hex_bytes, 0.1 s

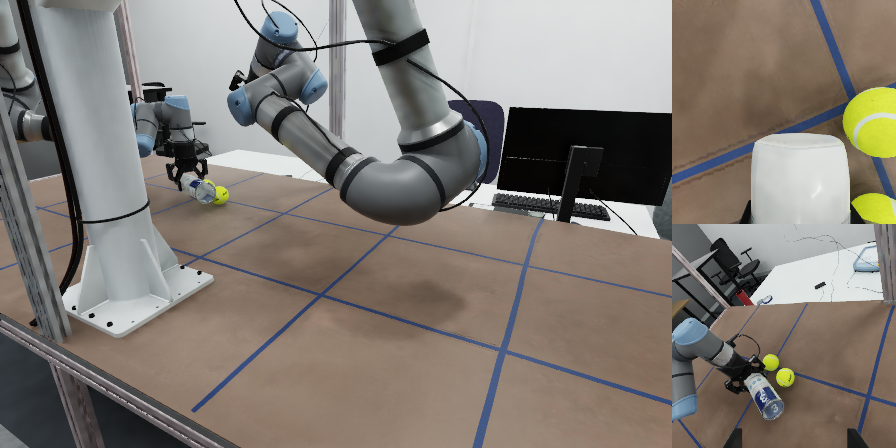R -231 138 1185, -35 64 68, 89 45 3, 87. L -534 450 1440, 3 100 -2, 78 -1 63, 73. Camera 520, 0 38 93, 100 -1 0

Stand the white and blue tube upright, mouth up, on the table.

80080080080080080000377F8377C77DC7A28059FB
